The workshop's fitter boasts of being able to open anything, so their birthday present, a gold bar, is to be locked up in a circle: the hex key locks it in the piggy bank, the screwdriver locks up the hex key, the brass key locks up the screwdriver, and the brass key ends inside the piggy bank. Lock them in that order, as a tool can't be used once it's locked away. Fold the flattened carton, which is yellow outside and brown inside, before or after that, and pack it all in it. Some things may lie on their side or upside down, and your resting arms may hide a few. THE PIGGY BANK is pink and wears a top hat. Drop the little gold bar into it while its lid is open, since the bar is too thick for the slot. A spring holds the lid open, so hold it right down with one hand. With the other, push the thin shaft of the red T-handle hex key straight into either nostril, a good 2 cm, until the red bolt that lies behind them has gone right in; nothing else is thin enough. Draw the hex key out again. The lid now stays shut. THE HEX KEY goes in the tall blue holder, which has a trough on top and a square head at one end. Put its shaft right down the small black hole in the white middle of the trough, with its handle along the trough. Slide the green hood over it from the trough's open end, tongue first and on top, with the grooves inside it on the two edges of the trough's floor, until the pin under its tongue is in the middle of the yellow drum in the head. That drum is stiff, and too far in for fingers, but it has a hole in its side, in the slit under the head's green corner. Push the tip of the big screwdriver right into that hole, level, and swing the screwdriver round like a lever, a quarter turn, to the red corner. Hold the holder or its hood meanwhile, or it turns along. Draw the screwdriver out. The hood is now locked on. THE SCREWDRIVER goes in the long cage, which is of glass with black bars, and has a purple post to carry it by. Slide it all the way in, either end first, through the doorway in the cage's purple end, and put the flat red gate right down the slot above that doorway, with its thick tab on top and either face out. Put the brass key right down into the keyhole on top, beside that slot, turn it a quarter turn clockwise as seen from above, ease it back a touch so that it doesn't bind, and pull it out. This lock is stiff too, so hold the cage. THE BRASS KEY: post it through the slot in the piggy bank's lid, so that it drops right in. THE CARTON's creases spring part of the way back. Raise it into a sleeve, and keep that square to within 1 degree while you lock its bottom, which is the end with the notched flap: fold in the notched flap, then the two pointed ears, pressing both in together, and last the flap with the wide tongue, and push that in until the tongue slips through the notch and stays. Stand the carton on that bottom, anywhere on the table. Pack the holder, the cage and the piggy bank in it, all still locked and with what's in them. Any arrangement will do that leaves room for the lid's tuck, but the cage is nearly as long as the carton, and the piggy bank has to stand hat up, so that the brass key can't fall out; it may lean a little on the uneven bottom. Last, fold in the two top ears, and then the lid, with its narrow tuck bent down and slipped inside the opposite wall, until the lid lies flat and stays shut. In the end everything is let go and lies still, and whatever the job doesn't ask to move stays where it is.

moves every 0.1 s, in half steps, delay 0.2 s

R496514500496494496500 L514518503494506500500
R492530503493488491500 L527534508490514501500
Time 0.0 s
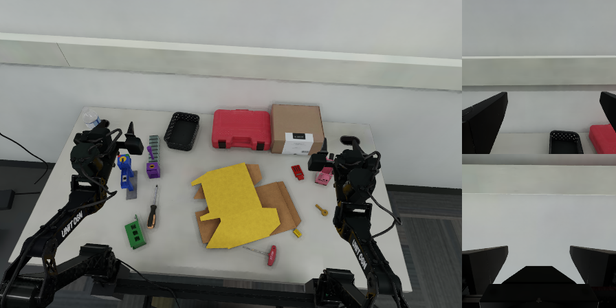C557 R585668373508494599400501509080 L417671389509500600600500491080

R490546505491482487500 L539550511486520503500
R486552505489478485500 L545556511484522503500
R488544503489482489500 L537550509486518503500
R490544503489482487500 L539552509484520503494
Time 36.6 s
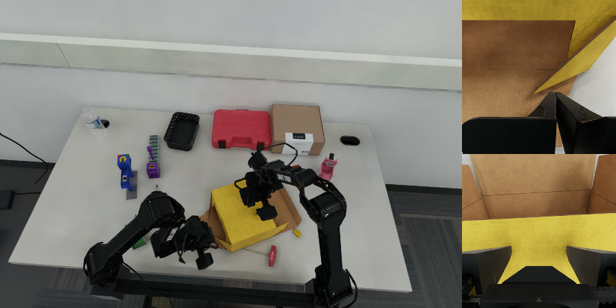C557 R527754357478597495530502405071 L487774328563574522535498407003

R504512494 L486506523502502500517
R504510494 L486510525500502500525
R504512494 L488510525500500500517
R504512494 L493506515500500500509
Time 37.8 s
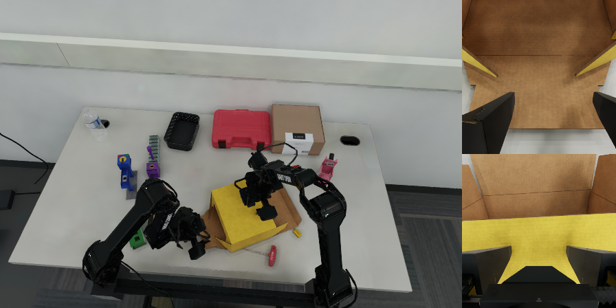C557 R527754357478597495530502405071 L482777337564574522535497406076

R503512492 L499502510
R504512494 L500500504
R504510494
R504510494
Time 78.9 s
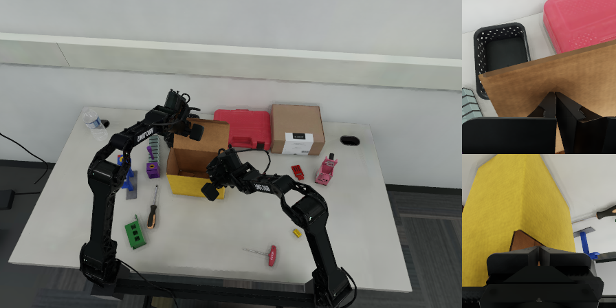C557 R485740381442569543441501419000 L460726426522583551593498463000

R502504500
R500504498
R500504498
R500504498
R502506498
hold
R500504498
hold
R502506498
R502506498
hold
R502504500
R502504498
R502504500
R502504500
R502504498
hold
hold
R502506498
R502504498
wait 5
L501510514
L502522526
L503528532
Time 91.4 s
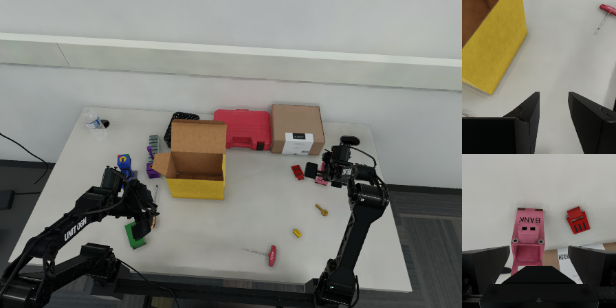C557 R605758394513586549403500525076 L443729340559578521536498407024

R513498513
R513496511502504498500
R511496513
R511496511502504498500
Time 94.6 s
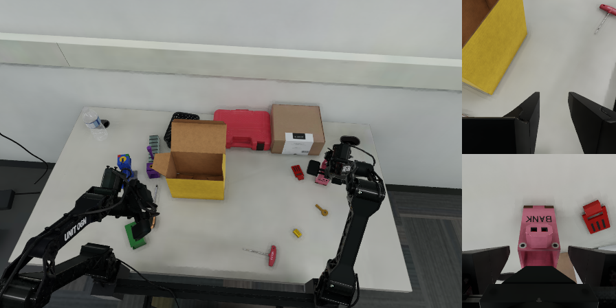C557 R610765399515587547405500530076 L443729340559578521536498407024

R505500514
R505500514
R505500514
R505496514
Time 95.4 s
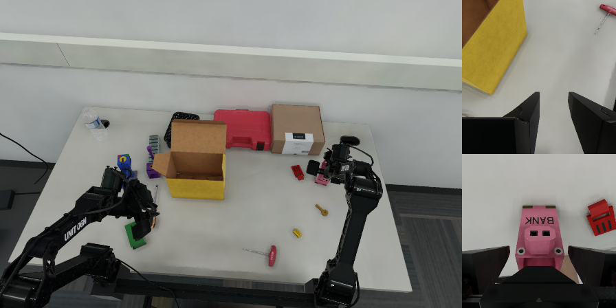C557 R610768401515587547405500530076 L443729340559578521536498407024

R503490508504500500460
R502490506504500500460
R505492508504500500460
R502492506502500500460
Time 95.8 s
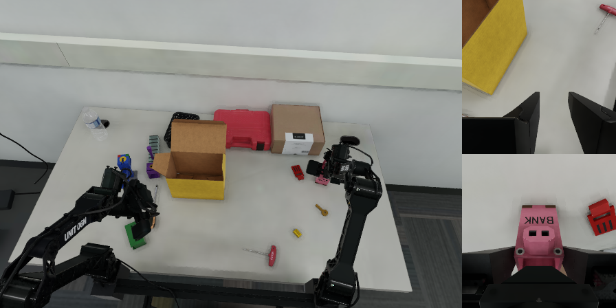C557 R610768402516586548405501530052 L443729340559578521536498407024

R504492506
R503490508
R502492506
R503490508
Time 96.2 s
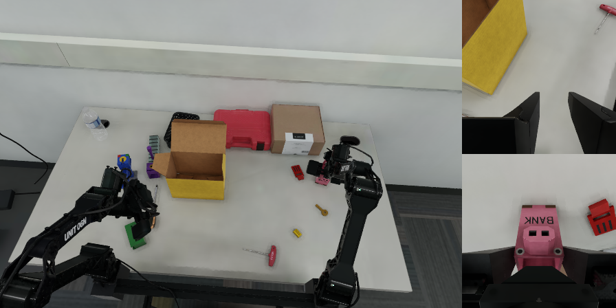C557 R610768402515587548405500530052 L443729340559578521536498407024

R505492508
R503492508
R503490508
R503490508
R503490508
R503492508
R502494506
R502492506
R502494504
R502492504
R502494504
R502492506
R502492506
R502494506
R502492504
R500492504
R502494504
R500494504
R502492506
R502494504
R502492506
R502494504
R502492506
R494480504502498498490
R488468503502496498490
R466460499502488498490
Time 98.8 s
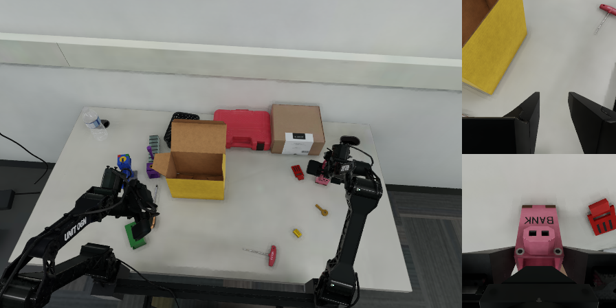C557 R610767402515587548404501529052 L443729340559578521536498407024

R446458496502482500490
R456468499502486500490
R454476496502484500490
R443480490502480498490
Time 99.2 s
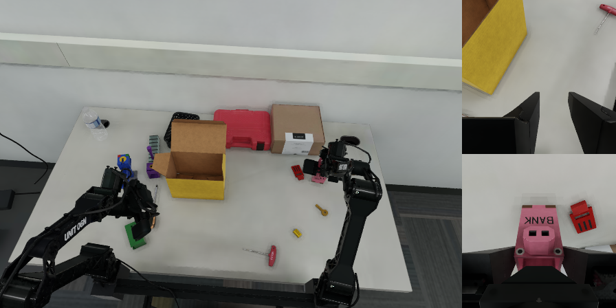C557 R601762401510587549402500520052 L443729340559578521536498407024

R427480488500476498490
R454482496500484500490
R455482493502484500490
R447482484502482500490
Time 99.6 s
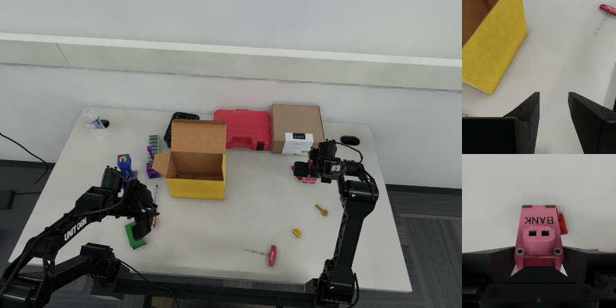C557 R590759398504587549400501507052 L443729340559578521536498407024

R428480482502476500490
R455484491502484500490
R457484487502484500490
R446482478502480500490
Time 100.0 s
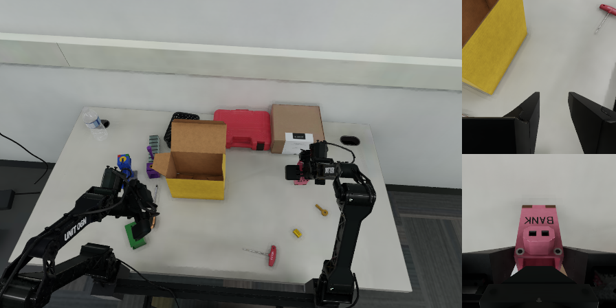C557 R580757395498587549400501494052 L443729340559578521536498407024

R434480473500476498490
R457486485500484500490
R461484483502484500490
R450484472502480500490
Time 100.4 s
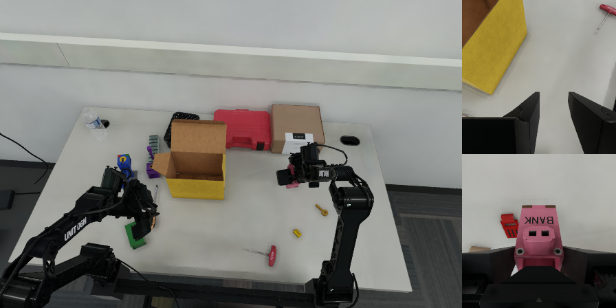C557 R569754390492588547402501481052 L443729340559578521536498407024

R435482465502474500490
R458486481502484500490
R462488477502484500490
R455484467502480500490
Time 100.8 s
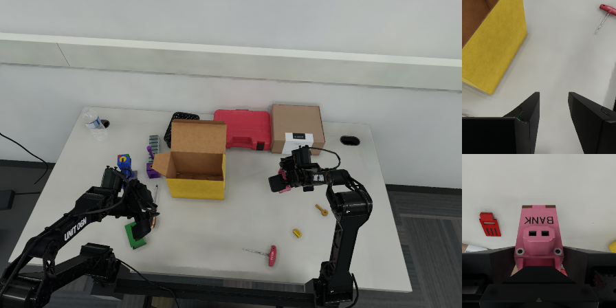C557 R560753384485588545406501467052 L443729340559578521536498407024

R440486457502474500490
R462488477502482500490
R462492479502482500490
R450490474502478500490
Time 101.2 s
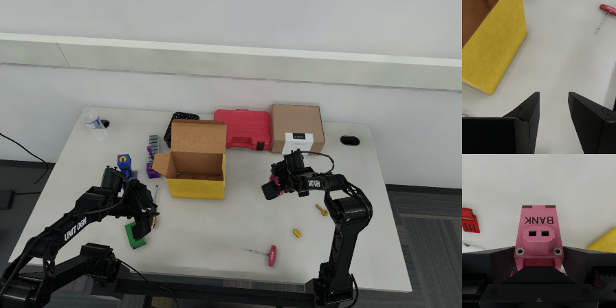C557 R551751377479588542411501454052 L443729340559578521536498407024

R441492469502474500490
R438498473502474500490
R436504479502472500490
R441504485502474502490
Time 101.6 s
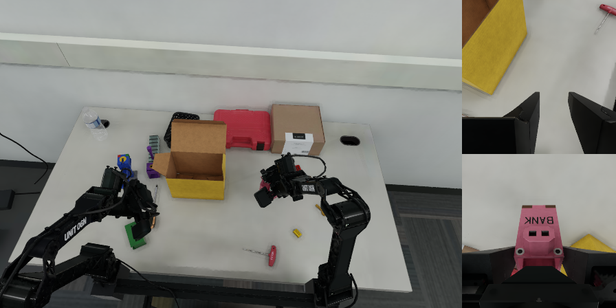C557 R541751371473588539419501441052 L443729340559578521536498407024

R441506485502474502490
R435508485504472502490
R439506487504476500490
R440508483502476502490
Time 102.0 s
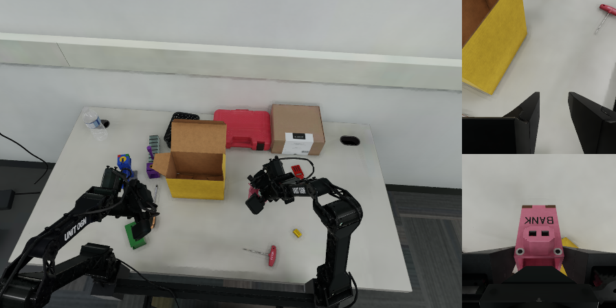C557 R529754367466588533432501427052 L443729340559578521536498407024

R438508481502474502490
R442508478502474502490
R440508479502474502490
R438512471502472502490
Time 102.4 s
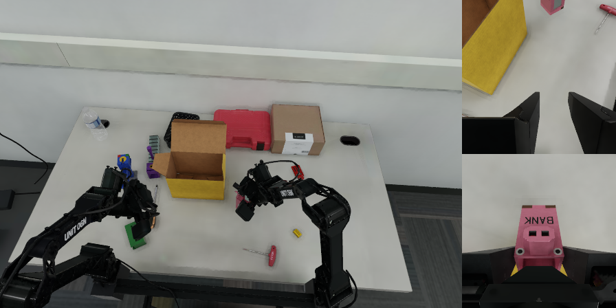C557 R516757362459588525448501415052 L443729340559578521536498407024

R442510472502474502490
R443508470502474502490
R441508469502474502490
R443510466502474502490
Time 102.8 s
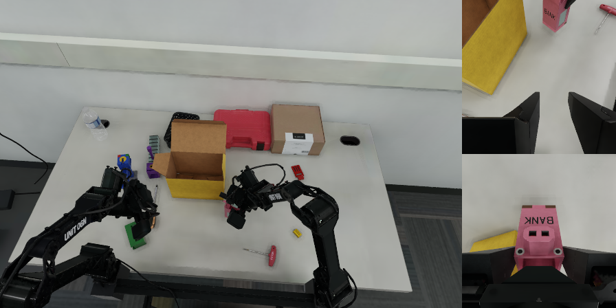C557 R506759356455588519462500408052 L443729340559578521536498407024

R452508472502478502490
R462506477502482502490
R468504480502486502490
R473502486502488502490
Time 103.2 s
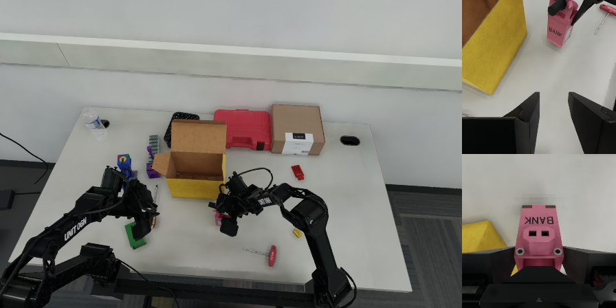C557 R496762348453587511478500402052 L443729340559578521536498407024

R479500490502492502490
R483498493502494504490
R488498495502496502490
R488496497502494502490
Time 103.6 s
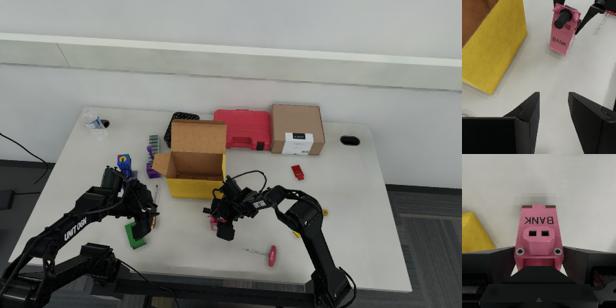C557 R493763346452587508484501401052 L443729340559578521536498407024

R488496497502494502490
R488498495
R488498497502496502490
R488498495
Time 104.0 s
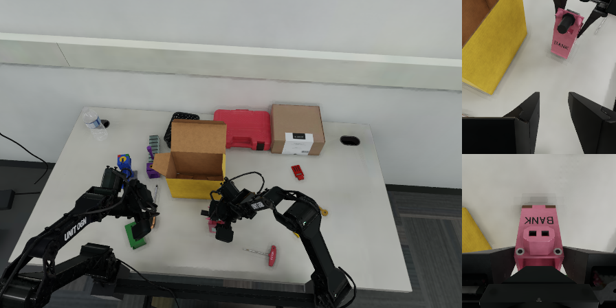C557 R492764344451587507487501401052 L443729340559578521536498407024

R492496499
R496496502
R498496504
R496494504
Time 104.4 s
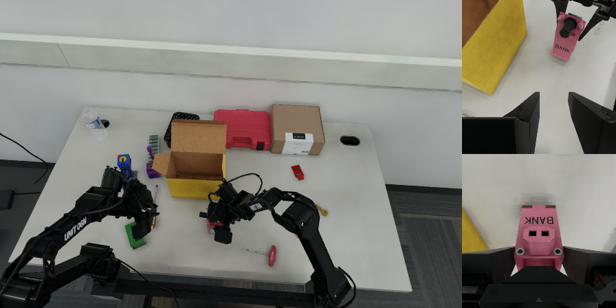C557 R491764343451587507488501401052 L443729340559578521536498407024

R496494504
R496494502
R496494504
R496494504
R496494504
R496494504
R496494504
R496494504
R496494504
R496494502
R498494504
R498496502
R498496504
R496494504
R498496502
R498496502
R498496502
R498496502
R498496502
R496494504
R498502502
R498506504
R500504504
R498504504
R496506502
R498508502
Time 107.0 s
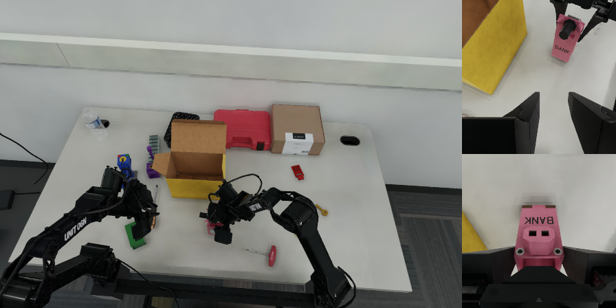C557 R491766344451587507488501401052 L443729340559578521536498407024

R498506502
R498506504
R498502504
R498498504
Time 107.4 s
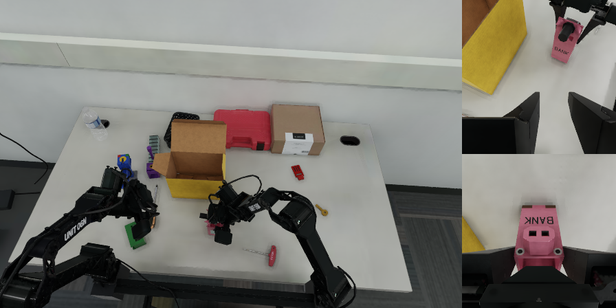C557 R491768344451587507488501401052 L443729340559578521536498407024

R498498502502500502524
R498496502502500502524
R498496502500500500520
hold
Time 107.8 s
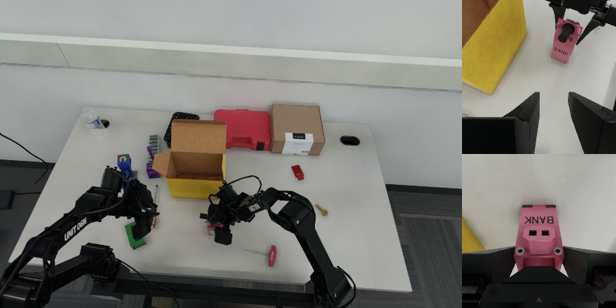C557 R490768344450586508488502401070 L443729340559578521536498407024

hold
hold
hold
hold
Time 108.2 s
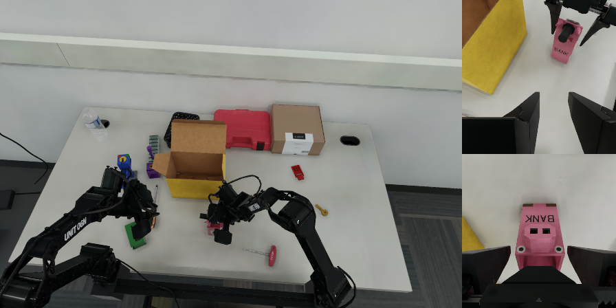C557 R490768344450587507488501401074 L443729340559578521536498407024

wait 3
R510488497
R518474497
R539464505500502500495
R553458514500506502495
R564464523500510502475
R564472525498510502478
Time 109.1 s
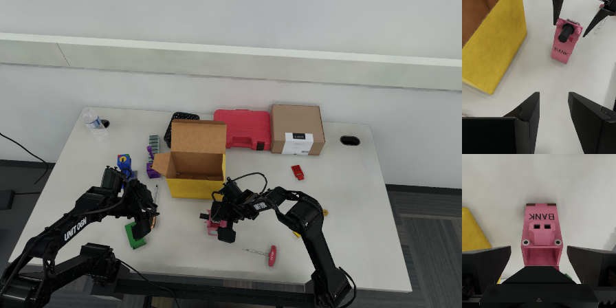C557 R497761346450586508487502401070 L443729340559578521536498407024

R564480523498510502487
R564486525498510502493
R568494521498512502494
R570494521500512504500
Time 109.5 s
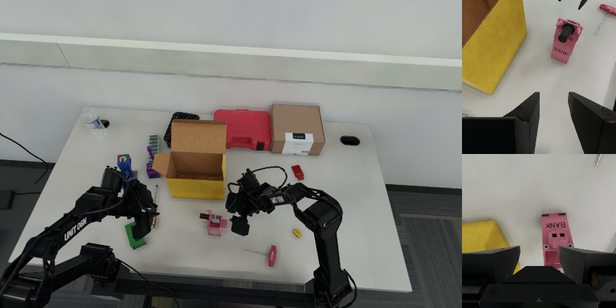C557 R511756351449585512478500402045 L443729340559578521536498407024

R543498513500508502500
R543506509500508502500
R557510508500510504500
R575516510498514504500
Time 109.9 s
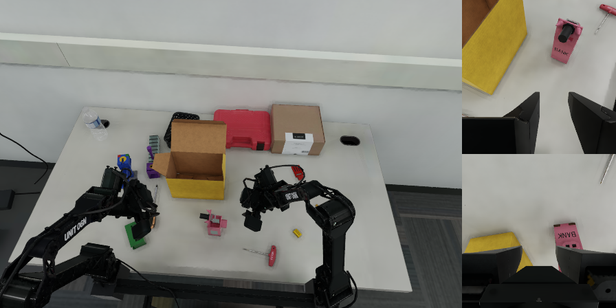C557 R519756353448584514473500404043 L443729340559578521536498407024

R545508509500508502500
R544510501500510502500
R558516497500512504500
R574520498498516504500
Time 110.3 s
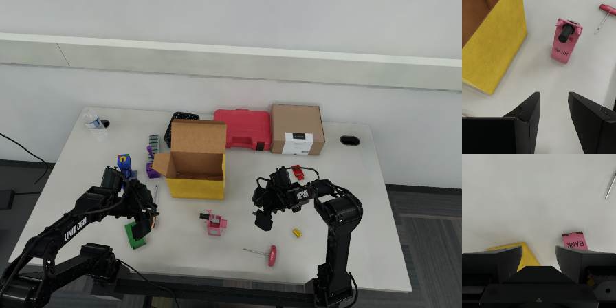C557 R532758355447583519464499407043 L443729340559578521536498407024

R546512500500508504500
R546512492500510504500
R557514487502512504500
R571518486502516506500
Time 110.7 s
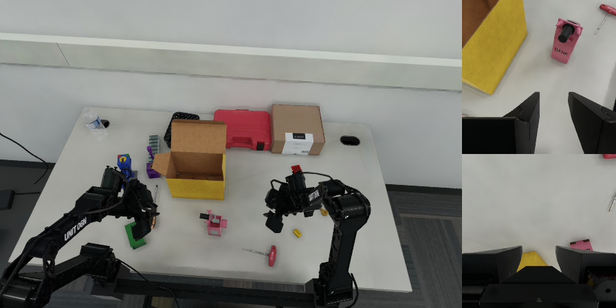C557 R541760355446581523458498409043 L443729340559578521536498407024

R546510492502510504500
R545508486502512504500
R554510478502514504500
R568514473502520506500
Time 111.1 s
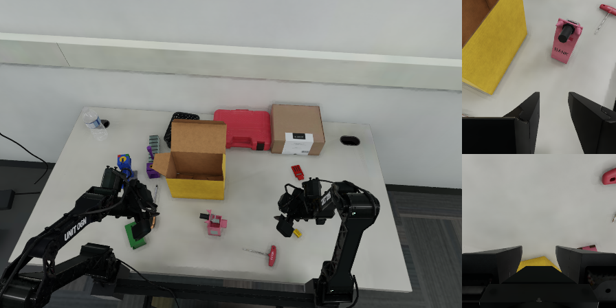C557 R552762352446579529450498414043 L443729340559578521536498407024

R543510483502512504500
R540514479502514504500
R548522472504516506500
R559526465506520506500
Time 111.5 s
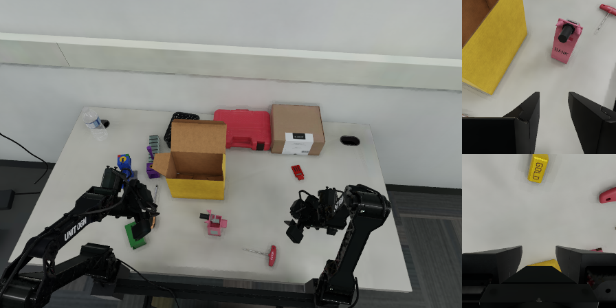C557 R562764349447576537441498420043 L443729340559578521536498407024

R547532466506518504500
R536534469504516504500
R528532474504512504500
R522524478504510504500
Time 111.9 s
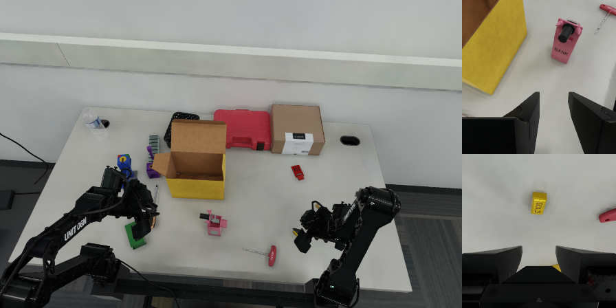C557 R572770342450573547431499428043 L443729340559578521536498407024

R515516485502506502500
R509514487500506502500
R507514487502506502500
R507512489
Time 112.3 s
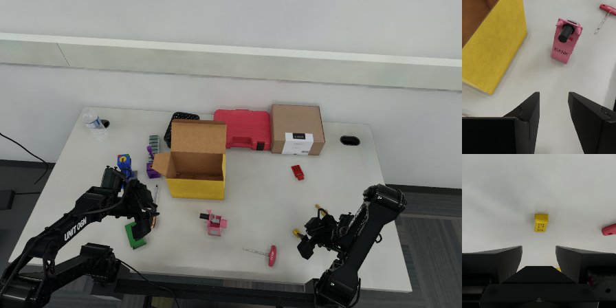C557 R576774339452571551427499432043 L443729340559578521536498407024

R505510492502502500500
R506510494502504500500
R504510494
R503508492500504502500
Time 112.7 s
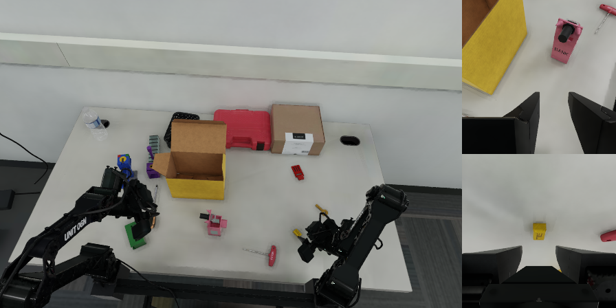C557 R577776338453570554425501434043 L443729340559578521536498407024

R504508494
R502506496
hold
hold
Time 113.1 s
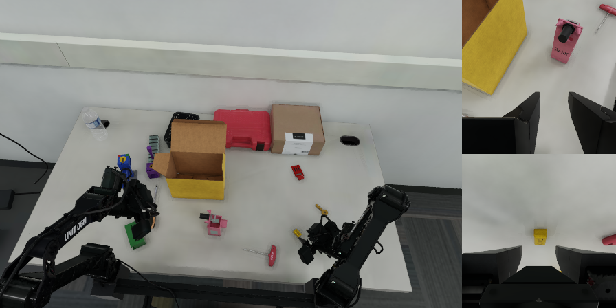C557 R578777336454569555423500436043 L443729340559578521536498407024

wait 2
R494508504
R491514511
R487518515
R489518513
